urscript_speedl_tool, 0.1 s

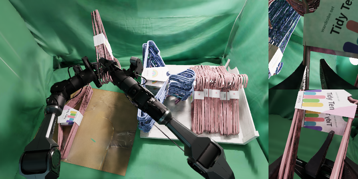R -152 519 451, -67 5 74, 17 98 8, 67. L -166 557 495, 72 8 69, -23 -91 34, 15. Camera 910, -7 84 54, 100 8 0

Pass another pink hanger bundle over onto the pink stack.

speedl(in_tool([0.005, 0.013, 0.006, -0.02, -0.06, 0.05]), a=5) # right
rq_move(1) # right
speedl(in_tool([-0.009, 0.021, -0.009, -0.03, -0.02, 0.06]), a=5) # left
rq_move(255) # left
